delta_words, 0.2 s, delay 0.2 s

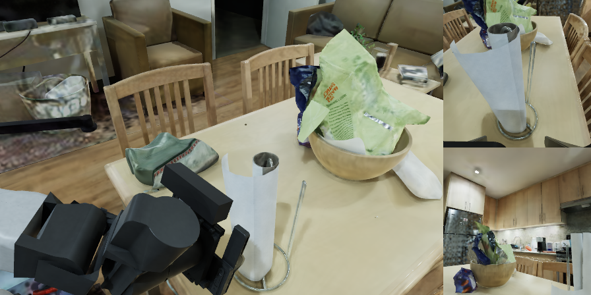R -2 414 304, 63 39 68, 72 5 -69, 74. Camera 603, 0 59 81, 100 0 0

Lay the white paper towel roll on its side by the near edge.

R right 39 down 30 near 3 tipaway 9 ccw 10 tipright 8
